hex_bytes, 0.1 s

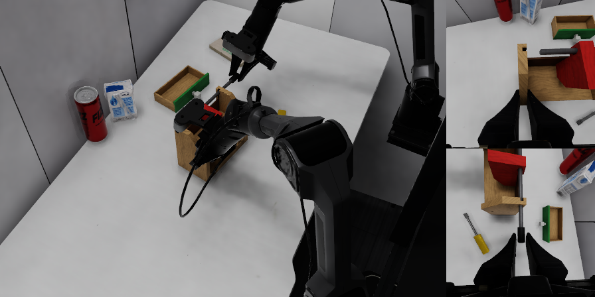R 30 888 974, -37 90 -23, -79 -18 59, 14. L -50 924 759, -40 86 31, 60 -1 80, 12. Camera 1023, 0 77 64, 100 0 0

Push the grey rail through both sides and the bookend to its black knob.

8197FF807800800800FFF800800800800800800FFF
